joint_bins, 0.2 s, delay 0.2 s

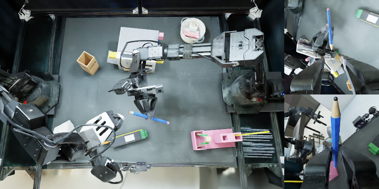R joints -9 29 -7 69 97 -64, -136 -28 205, -95 -12 -29, 15 64 -75, 10. L joints -40 5 -14 35 84 17, -167 64 325, 30 -54 -79, -45 65 -61, 29. Camera -236 -4 906, 25 0 -97, -1 -100 0

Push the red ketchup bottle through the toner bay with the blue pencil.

128 128 128 128 128 128 0 128 128 128 128 128 128 123
